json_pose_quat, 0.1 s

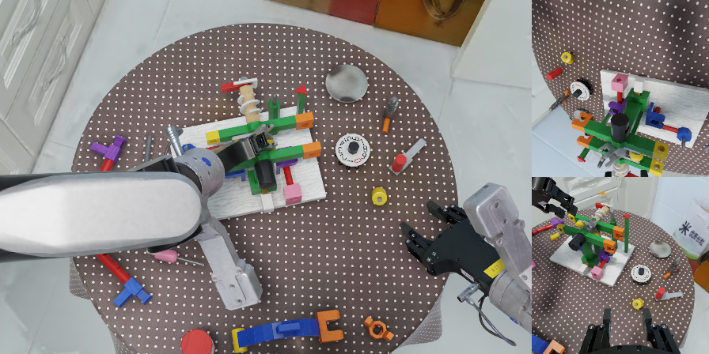R 375 -188 187, 63 56 -54, 66 -75 0, 37. L 462 52 179, 54 -23 -81, -24 88 -41, 35. Camera 123 -6 1075, 32 2 -95, 6 -100 0
{"right": {"position": [0.375, -0.188, 0.187], "rotation": [0.170, -0.823, -0.310, -0.446], "gripper": 0.037}, "left": {"position": [0.462, 0.052, 0.179], "rotation": [0.256, -0.177, 0.935, -0.171], "gripper": 0.035}}

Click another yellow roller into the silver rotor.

{"right": {"gripper": 0.038}, "left": {"position": [0.462, 0.053, 0.179], "rotation": [0.254, -0.182, 0.934, -0.171], "gripper": 0.036}}
